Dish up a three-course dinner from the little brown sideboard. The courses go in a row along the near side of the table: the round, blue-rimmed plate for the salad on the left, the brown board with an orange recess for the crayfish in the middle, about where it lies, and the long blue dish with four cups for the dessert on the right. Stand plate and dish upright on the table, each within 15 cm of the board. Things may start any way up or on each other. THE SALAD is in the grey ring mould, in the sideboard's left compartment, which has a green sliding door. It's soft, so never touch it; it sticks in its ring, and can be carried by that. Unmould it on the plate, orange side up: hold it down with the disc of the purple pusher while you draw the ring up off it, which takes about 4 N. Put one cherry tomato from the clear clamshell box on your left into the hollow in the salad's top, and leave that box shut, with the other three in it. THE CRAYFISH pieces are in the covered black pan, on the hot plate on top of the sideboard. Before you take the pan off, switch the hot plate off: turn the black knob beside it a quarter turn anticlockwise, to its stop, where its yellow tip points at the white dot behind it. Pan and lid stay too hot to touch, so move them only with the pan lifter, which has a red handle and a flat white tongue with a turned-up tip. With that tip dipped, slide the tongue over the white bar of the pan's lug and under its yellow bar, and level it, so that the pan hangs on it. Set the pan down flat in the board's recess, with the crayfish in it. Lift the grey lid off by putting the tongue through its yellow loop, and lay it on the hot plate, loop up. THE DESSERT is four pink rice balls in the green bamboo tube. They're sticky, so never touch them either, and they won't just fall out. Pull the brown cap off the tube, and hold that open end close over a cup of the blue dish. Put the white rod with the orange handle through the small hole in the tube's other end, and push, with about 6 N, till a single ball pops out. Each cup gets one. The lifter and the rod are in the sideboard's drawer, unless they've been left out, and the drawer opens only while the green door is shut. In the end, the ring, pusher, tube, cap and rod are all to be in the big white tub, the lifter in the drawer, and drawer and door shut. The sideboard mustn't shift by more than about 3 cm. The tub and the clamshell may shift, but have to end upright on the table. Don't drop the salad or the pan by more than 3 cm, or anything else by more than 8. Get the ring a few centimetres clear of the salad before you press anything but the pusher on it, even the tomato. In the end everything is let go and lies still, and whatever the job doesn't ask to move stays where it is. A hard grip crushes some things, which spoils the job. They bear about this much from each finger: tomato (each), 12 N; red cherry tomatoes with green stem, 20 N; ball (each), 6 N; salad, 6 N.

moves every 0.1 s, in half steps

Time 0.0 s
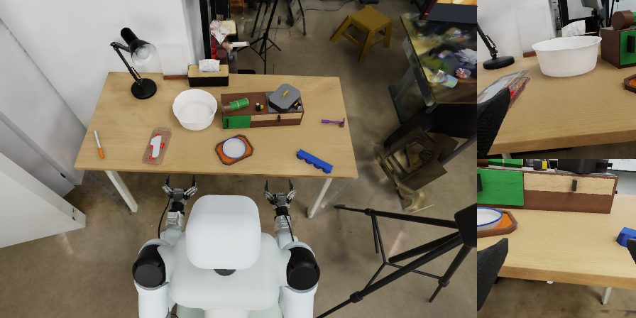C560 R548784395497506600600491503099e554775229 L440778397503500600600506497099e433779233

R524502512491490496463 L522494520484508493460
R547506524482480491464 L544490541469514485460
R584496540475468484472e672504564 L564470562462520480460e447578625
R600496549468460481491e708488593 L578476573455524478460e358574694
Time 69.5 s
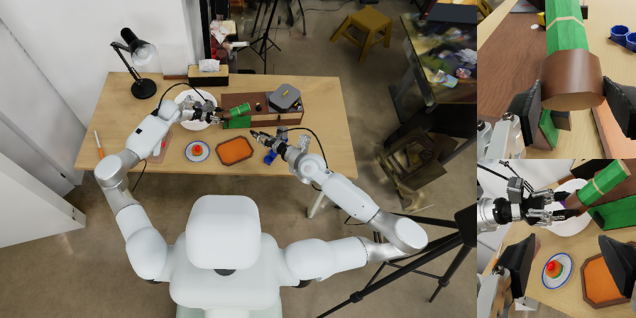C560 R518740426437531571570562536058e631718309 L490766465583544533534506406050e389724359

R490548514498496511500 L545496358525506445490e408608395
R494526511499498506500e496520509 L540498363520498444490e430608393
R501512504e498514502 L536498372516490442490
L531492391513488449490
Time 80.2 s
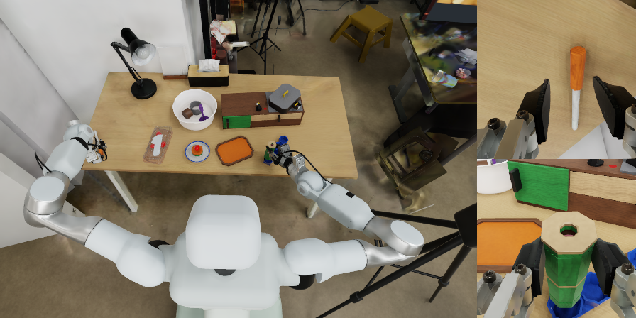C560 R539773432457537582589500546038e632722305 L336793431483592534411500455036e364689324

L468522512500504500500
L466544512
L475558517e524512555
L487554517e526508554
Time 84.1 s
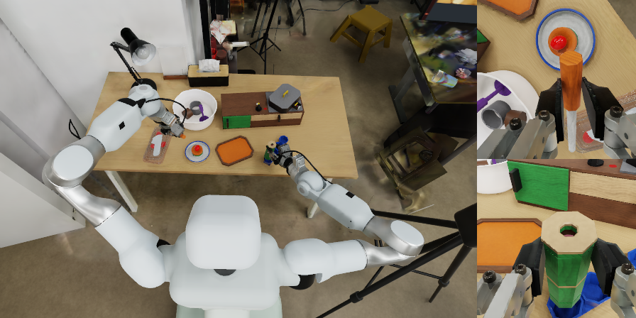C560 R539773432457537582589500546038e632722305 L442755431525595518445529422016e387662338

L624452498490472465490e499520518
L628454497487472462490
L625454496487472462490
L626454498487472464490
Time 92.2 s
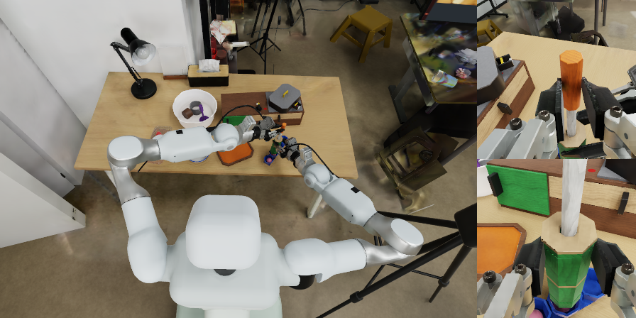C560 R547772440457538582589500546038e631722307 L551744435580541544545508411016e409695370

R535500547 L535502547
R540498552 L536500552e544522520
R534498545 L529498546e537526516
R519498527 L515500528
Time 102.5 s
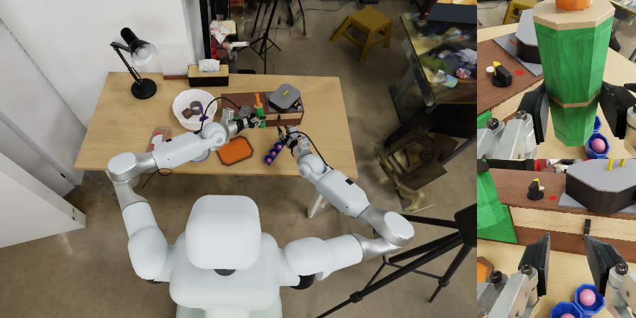C560 R553767455475535590596500526032e627728316 L527753461567538564574469441038e400723366

R519596594500532502500e447584581 L390458554462448470490e471544477
R519590592500530502500e439586576 L386474557462448468490
R513570585500522502500 L383488560462448470490
R508550580500512500500 L378494565464448470490
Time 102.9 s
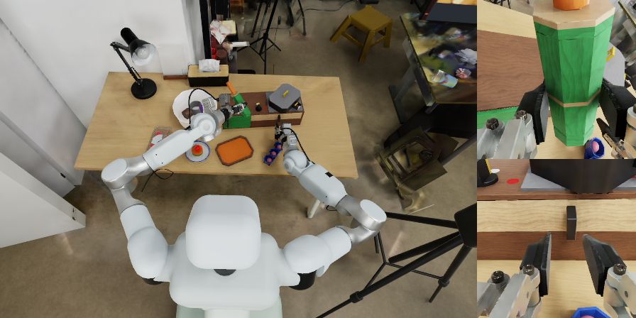C560 R554783473491534593600500510031e617742331 L505748472550545574579440484038e396729363

R507530562500506500500 L374504565464446470490e501528494
R504520546 L372514566462446472490e512528500
R504508524500502500492 L380526564460446471490
R502502510500500500492 L383532564462446468490
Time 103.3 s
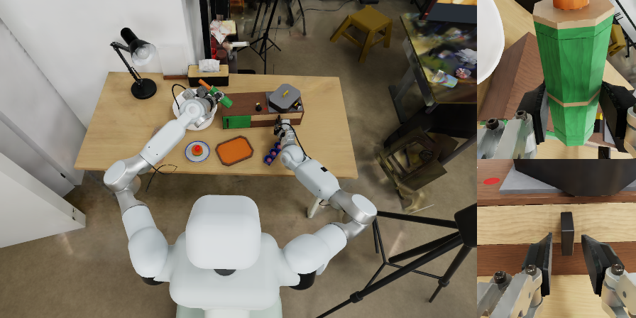C560 R555786480492534594600500508027e612745336 L480752485531558576561427530038e398733364

R500498502500500500484 L385554561460446471490
R500500500500500500485 L389570559460444471490
R500500500500500500487 L400580553462446470490e555516523
R500500500500500500490 L405584548462448472490e563514523
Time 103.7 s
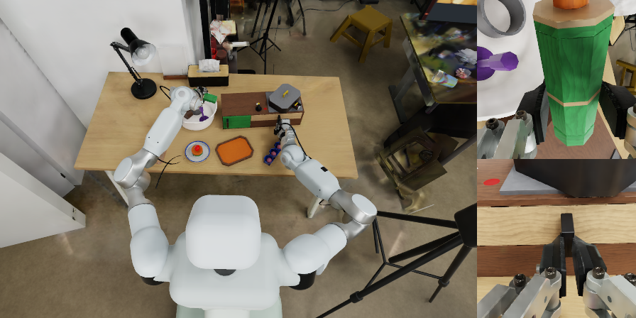C560 R555786480492534594600500508010e612744335 L460765496518572567527431567038e407734367

R505500469500500500492 L427594535470460479490
R507500438500500500495 L444594526479470485490
R507500415500500500495e538500438 L468588516488484492490
R506500411e537500434 L487590506495494497490
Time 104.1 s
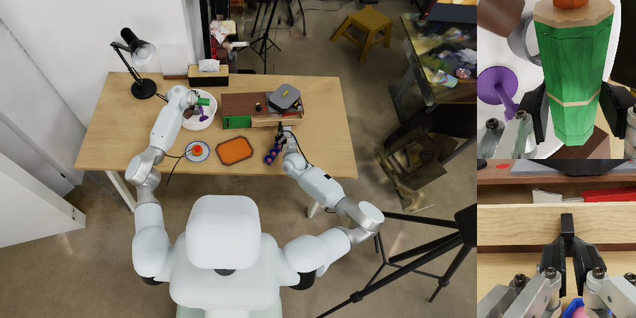C560 R556786468492534594600500508010e617744328 L451782501514578561508438578038e415736370

R507500415 L496574501
R507500424 L500554498
R504500442 L500524500498500500517
R503500459 L502512498498502502517
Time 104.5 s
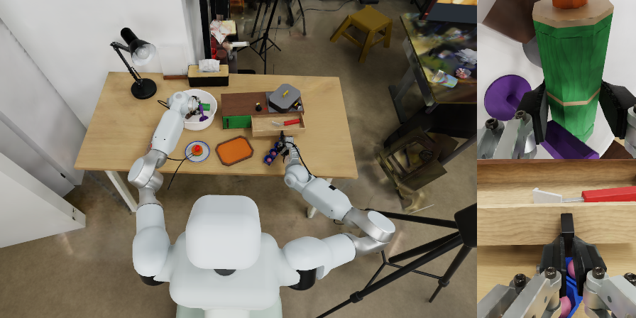C560 R557786455492534594600500508010e623741319 L451790501514579560508439579044e416740369

R502500479500500500519 L500504498500502502515
R501500492500500500519 L498500500500500502505
R500500498500500500516
R500500498500500500505 L496504499
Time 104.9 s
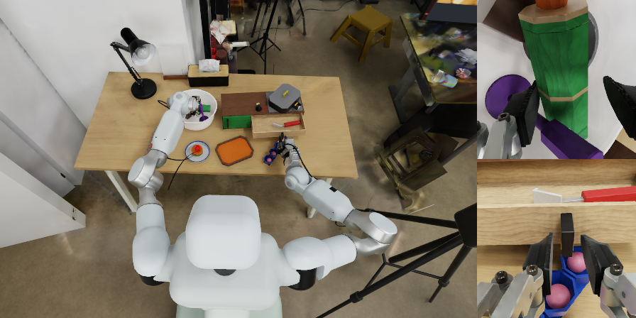C560 R557786453492534594600500508028e624740317 L451791501514579560508439579053e416740369

hold
hold
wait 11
R501482486 L498482488
R505462469 L493464475
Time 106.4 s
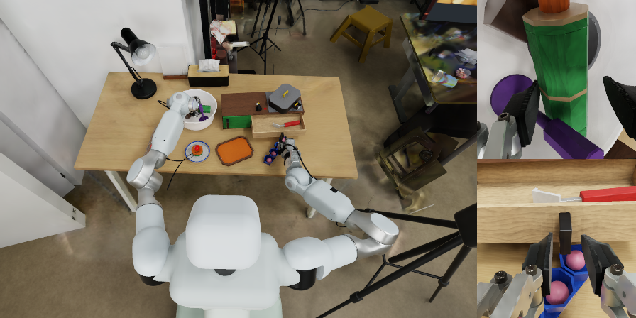C560 R558785451493535593600500508028e625739316 L450789499513580559508440579053e414740369

R504442479500498500505 L495436474
R504434497502494500505 L504422479
R512418524499484494500 L515418483504506497492
R519412537494476487500 L521422482504508497492e491492497
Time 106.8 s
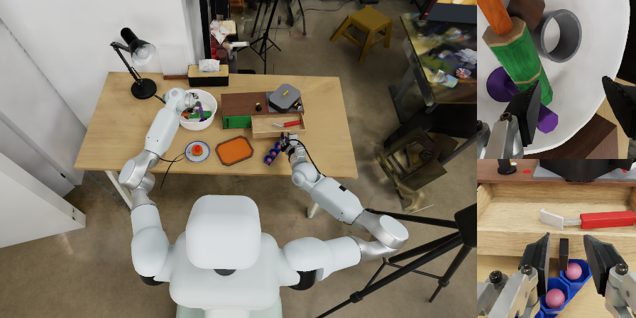C560 R559773451485538591598497517033e627732314 L450776494514579559510439579050e408738367

R531420549490464469500 L541444468504514499491e491508494
R529448548486454458500 L562460458506522497495
R537470546483456450500 L586474438514534498500
R532480543481456449500 L596472426524540498500
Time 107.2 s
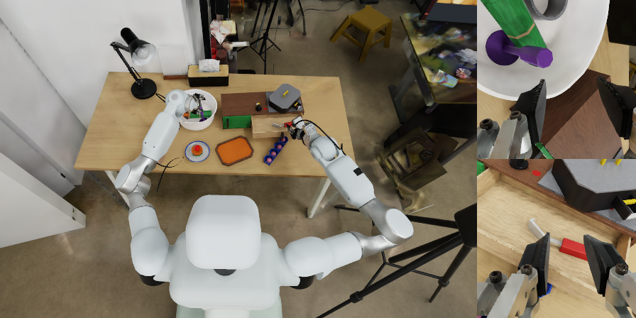C560 R563765458471555578581471550033e627725320 L462769485525575561522434572043e403743363

R523488538481454449500 L609470417538544495500
R527490540483456448500 L611468417550546493500
R524502534481456449500 L606474412556540494500e459586418
R521510529479452451500 L608474409558534494500e473584417
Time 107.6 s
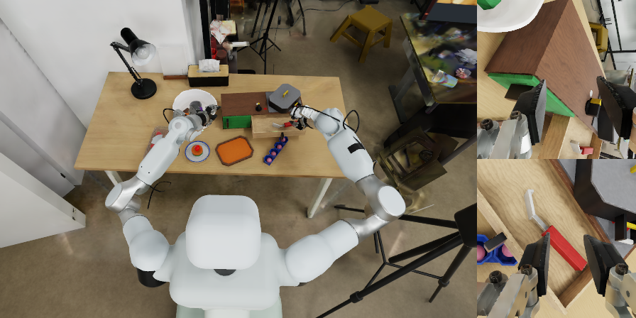C560 R566765464471576558543456579033e619715336 L482762470546548575535413535043e394756349

R521520525477450453500 L615474406557526492500
R523526524476450456500 L607472407559518491500
R520528521476452458500 L611478405557512492500
R522526520478454459500 L607484407555508492500e531570446
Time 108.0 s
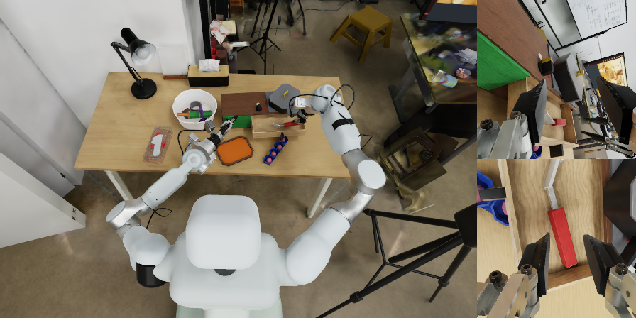C560 R568771468480592534495464593033e605706353 L502755454555510583533406490043e393769336

R519522517482462467500 L597486419547508491500e543564458
R517516513485472474500 L579492433537504491500
R514508508493488485500 L553492456528500495500
R509500504 L543500468520502496500
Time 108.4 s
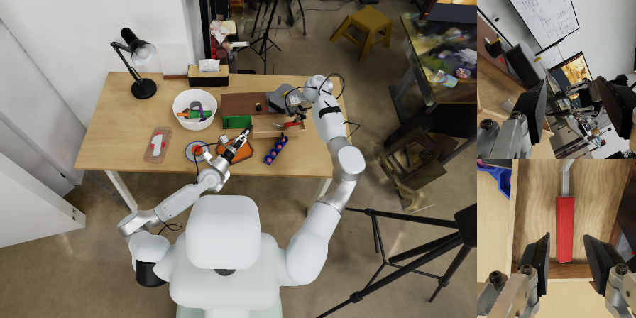C560 R569774470490596524474474593033e593703362 L516752441557485581528411464043e400779330

R506498501 L518500489510500498500
Re496488501 L508506499
Re496488501
hold
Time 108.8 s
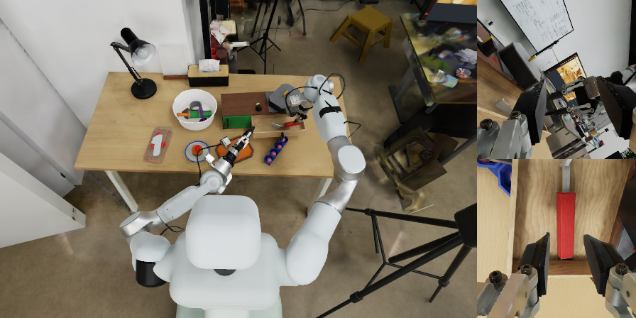C560 R570774470490596524475474593033e593702362 L518752440557483581528412462043e401780330

hold
hold
hold
hold
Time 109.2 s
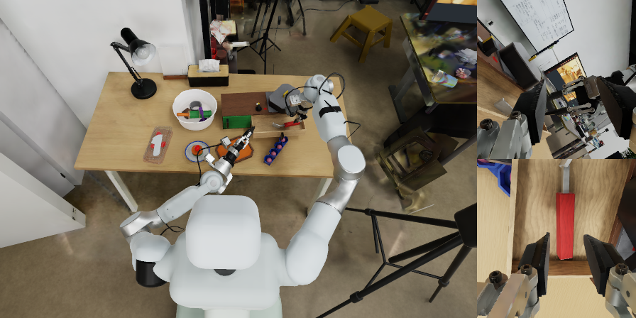C560 R570774470490596524475474593033e593702362 L518752440557483581528412462043e401780330

hold
hold
R495522507
R492544514
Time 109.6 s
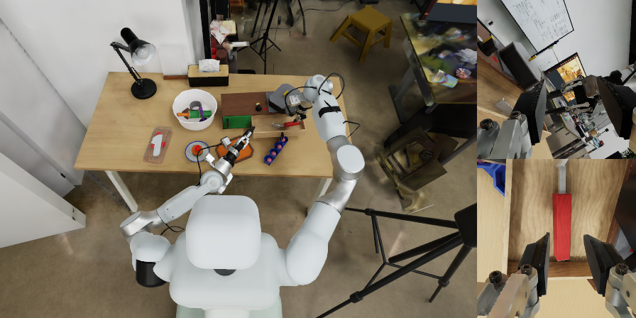C560 R569776471490596525475473593033e592702363 L518752440557483581528412462043e401780330

R490564514
R494566513498502500500
R498552511
R501540506
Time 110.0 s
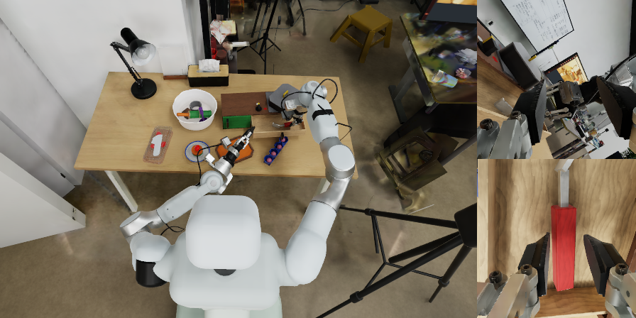C560 R568787474489596524475474593033e588707366 L518752440557483581528412462043e401780330

R501520504
R502510500
hold
hold
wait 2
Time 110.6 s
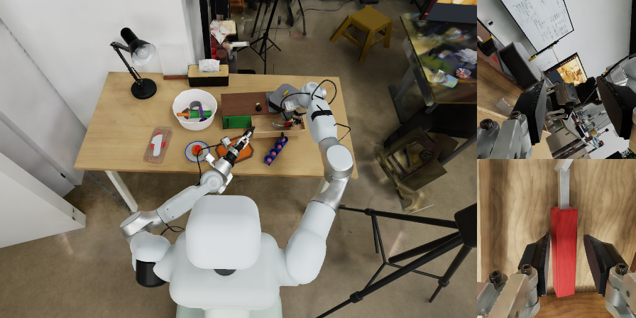C560 R568788474490596524475474593033e587708366 L518752440557483581528412462043e401780330

R502502500500500500468
R502502500500500500468 L500502502
R500500500500500500478
R502500500500500500480
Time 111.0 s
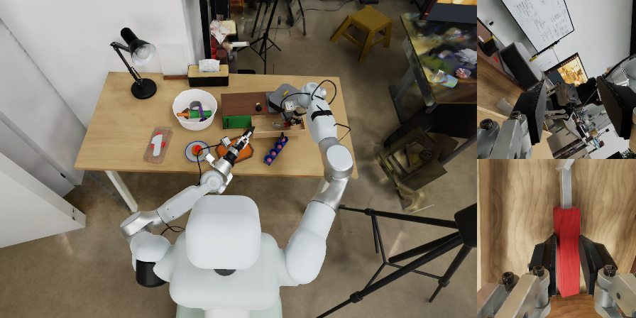C560 R568789474490596524475474593022e587708366 L518753441557483581528412462043e402780330

R502476500500500500480
R500452500500500500480
R496434501
R492432499
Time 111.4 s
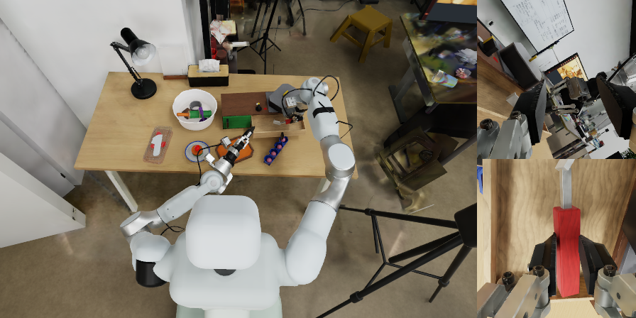C560 R568781473490597524475474593022e589705365 L518753441557483581528412462043e402780330

R477442488509502506490
R466452478514502512490
R441450454522498518490
R414440442531498523490e606488412
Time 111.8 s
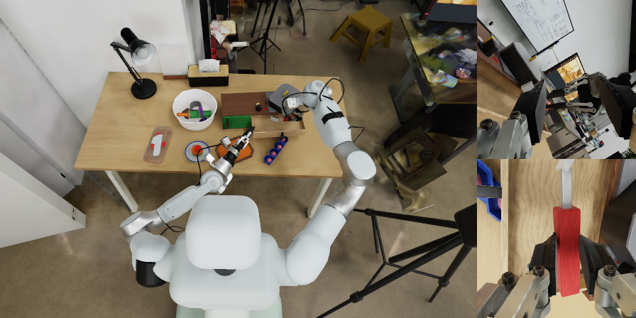C560 R562771468482591537482460590022e602702355 L518753441557483581528412462043e402780330

R406434432533496525490e597498407
R406440430530496521490
R420448439526496520490
R429456446521496516490
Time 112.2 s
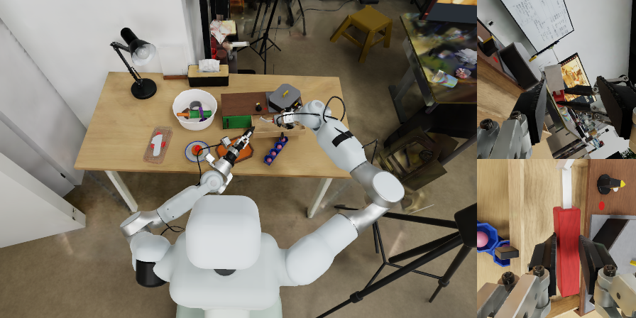C560 R547759457470578554489440580022e617703340 L518753441557483581528412462043e402780330

R452470462514498512490
R462478470510498508490
R481486485505500505490
R491492494
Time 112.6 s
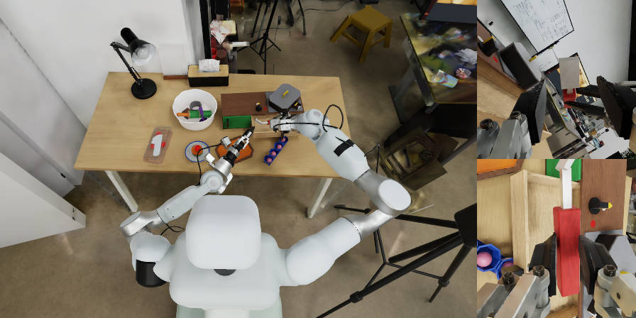C560 R541756452466574559492436576022e620705335 L518753441557483581528412462043e402780330

R496496501
R498496500
R498496500
R498496500
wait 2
L513496516
L524490532500496500500
L530488543
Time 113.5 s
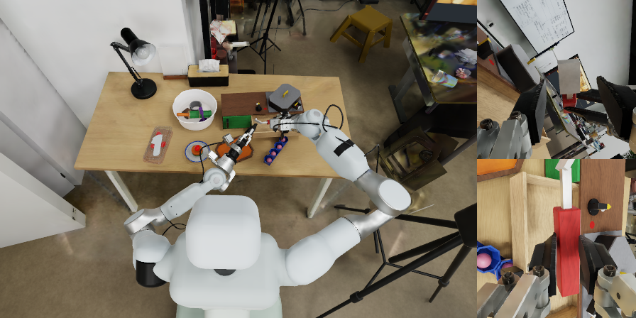C560 R541756452466573559492435576022e620705335 L521751445556483581528412462043e406780333

L531490545500496500500
L523496538
L517498527
L507502515500500500460
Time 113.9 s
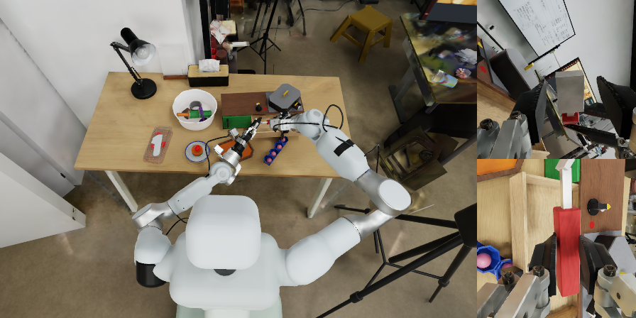C560 R541756452466573559492435576022e620705335 L526749451555483582528412463037e412779338

L501502506500500500460
L500504502500500500469
L500502500500500500479
L500502500498500500479
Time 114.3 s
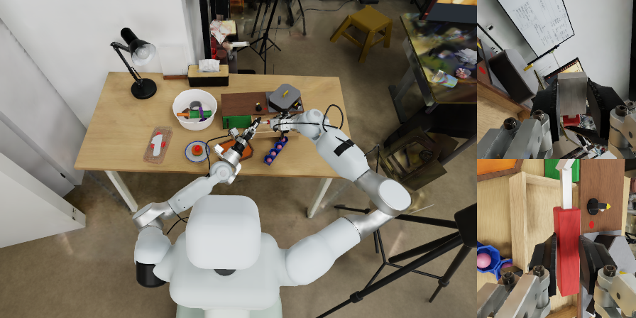C560 R541756452466573559492435576021e620705335 L526749452555482582528412462022e412779338

L500502500498500500479
hold
hold
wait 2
R500500500500500500516
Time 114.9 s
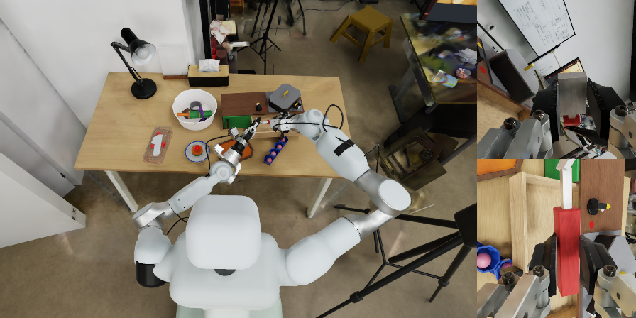C560 R541756452466573559492435576022e620705335 L526750452555483582528412463022e412779338

R500500500500500500516
R500500500500500500514
R500500500500500500505
hold
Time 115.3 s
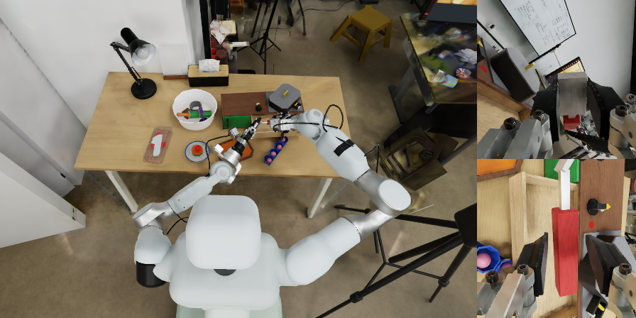C560 R541755452466573559492435576036e621704334 L526750452555483582528411463022e412779338

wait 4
R511478482
R520456464
R527428457499500506500
R526416455495500515500
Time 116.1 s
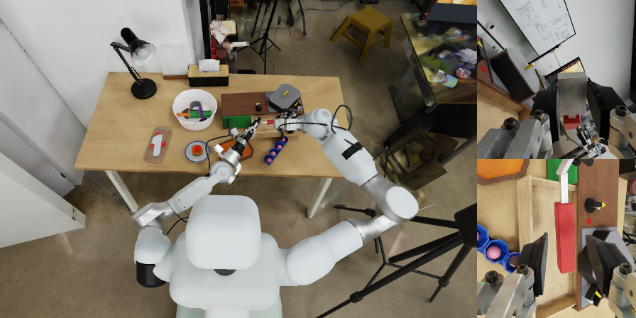C560 R544746445463573557494437577036e623703329 L526750452555483582528411463022e412779338

R525400469487500531500 L506488497498518488490
R520390484482500544500 L509478494496536476490
R532400488484502546500 L498474502492546469490
R542414482485504543500e511520480 L501470504491552463490
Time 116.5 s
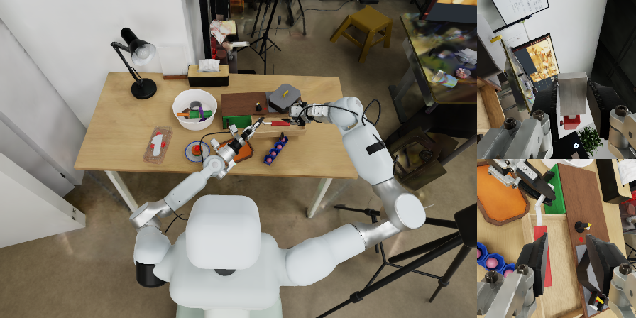C560 R548726439441565548510447584036e626703324 L530744448573474563499407462022e411778339

R542448476486502533500e512524476 L499468506492550465490
R538472475487502529500 L500474510490548467490
R531510478488502524500 L502480510491536475490
R525536483488502524500 L499488514495522483490
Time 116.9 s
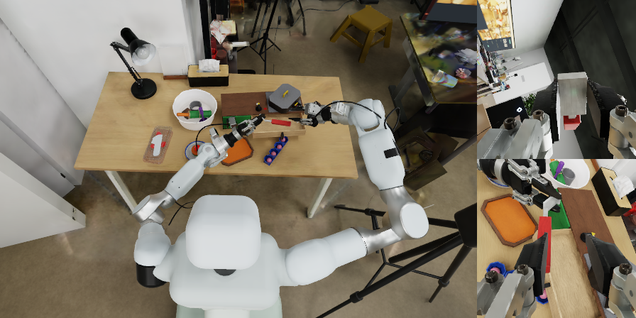C560 R553721434429555543521457588036e628707318 L531739447582460541469409472022e414775345

R516548487488500523500 L499496508497512492490
R517550491489500518500 L499500508
R511532496494502509500 L498500502
R508516501 Le491490506
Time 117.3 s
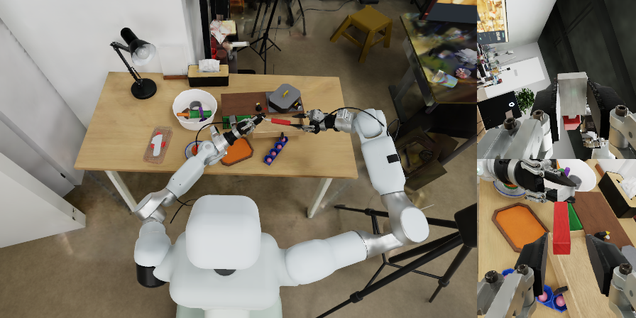C560 R556728432423550541525465590036e630710315 L531738448582458538466409474022e415774347

Le491490506
hold
hold
hold
R474522513
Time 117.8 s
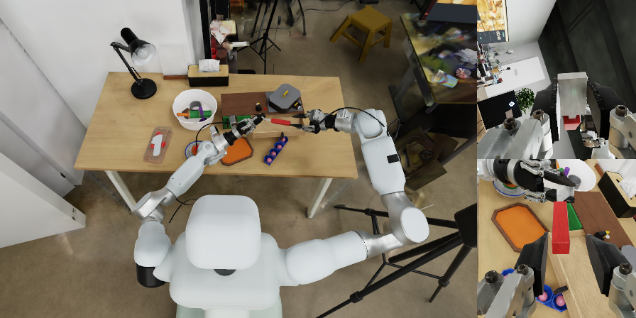C560 R555728433424550541526465590036e629710316 L531738448583458538466409474022e414773347

R447540524
R425556526
R426556528
R443544522
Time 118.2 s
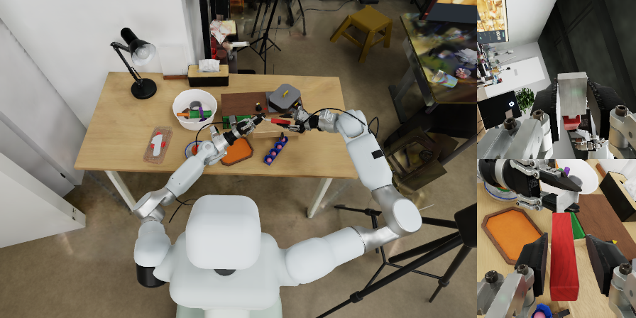C560 R542737439423549541525465590036e627711322 L531738448583458538466409474022e414773347

R460532515
R483516509500502500464
R494510503500502500464
R502504500500500500475
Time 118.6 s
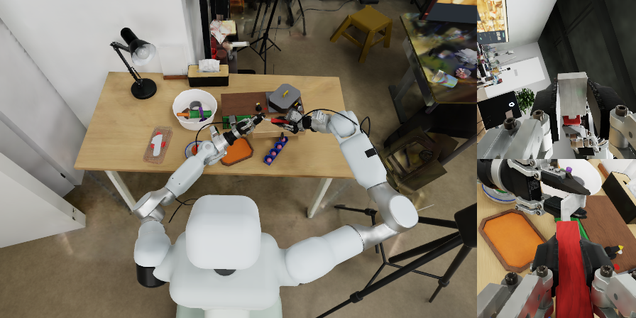C560 R538740441423549541526465590018e626712324 L531738448582458538466409474022e414773347

R502504500500500500483
R502504500500500500483
R502502500500500500483
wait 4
L500500500500500500516
L500500500500500500516
L500500500500500500514
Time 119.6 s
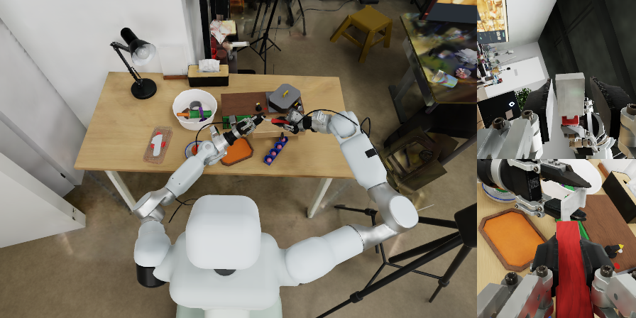C560 R539740441423549541526465590018e626712324 L531738448582459538466409474034e414773347

hold
hold
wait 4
L474514489
L447528475
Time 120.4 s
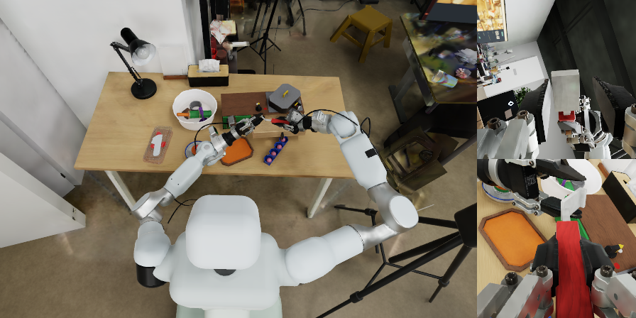C560 R539740441423549541526465590018e626712324 L527739447582458538466410474036e411773346

L428532470500498500524
L428520464500500500524
R526506520505492483490 L418488462500500500517
R550512540510486466490 L408464462500498502505
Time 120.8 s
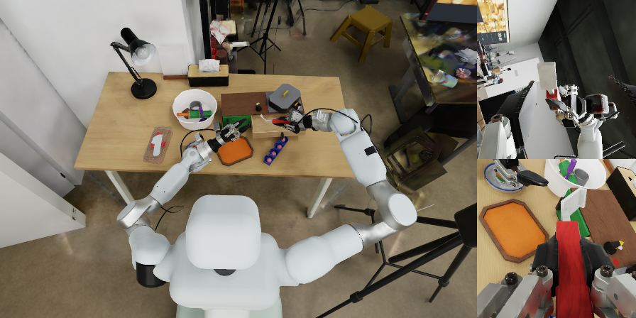C560 R542742442426555539518461590018e624711328 L511741441582459539467409474059e397771336

R580510569515480450490 L393460456497494519500e380444442
R600514582520474440490 L383468448494492532500e361416426
R608512590521474437490 L374474443494488546500
R609512588521474437490 L381482440491486552500
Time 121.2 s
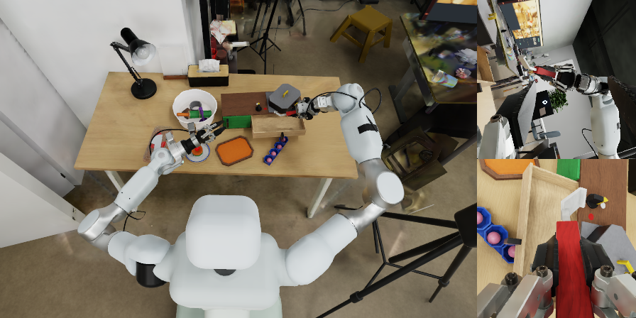C560 R560746458448578536479448583018e614703343 L485737433586484548493402479060e372754321

R609516588521474435490 L382492442490484559500
R609516586521474435490 L384500444491484561500
R599516576518476440490 L400510453492484554500
R590514569517478446490 L416516460492486548500
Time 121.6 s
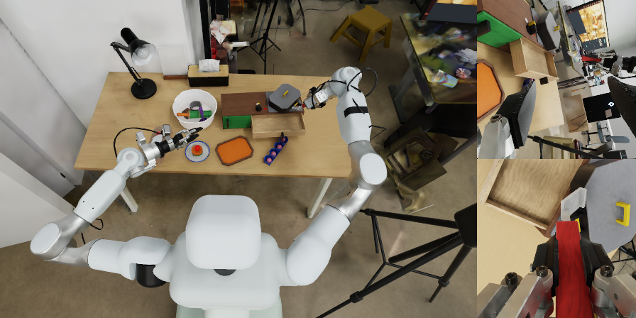C560 R581749474480589541441456567018e603697354 L461739423578522558535407489060e356728303

R565514555513484459490 L444520470494492534500
R546514542509488472490 L458512479496494523500
R516518530505494485490 L481510487498496511500
R496524523503498493490 L495500495
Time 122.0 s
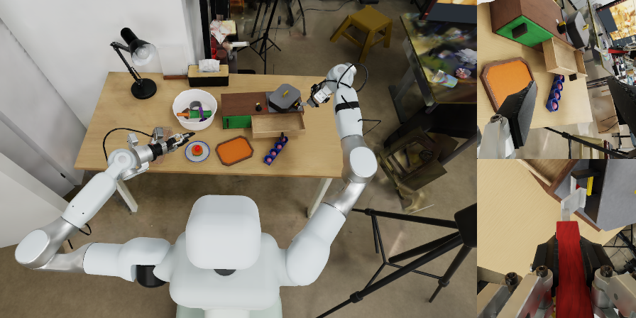C560 R588752482493589545429463560018e597696358 L454741420572534561547412492060e354719296

R492518512
R496508503
hold
hold
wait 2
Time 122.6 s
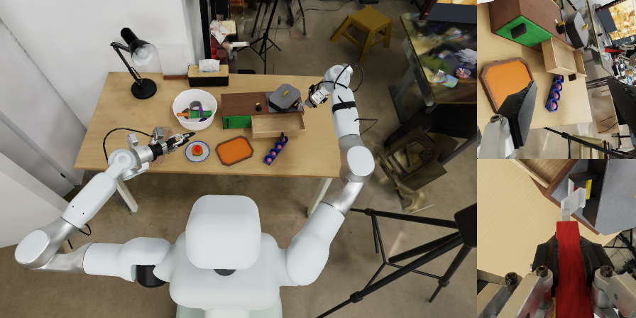C560 R587753483493589546428464560018e596697359 L454741420572534561548412492060e354719296

hold
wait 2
R498508500500500498490
R494516503502502498490
R492512501
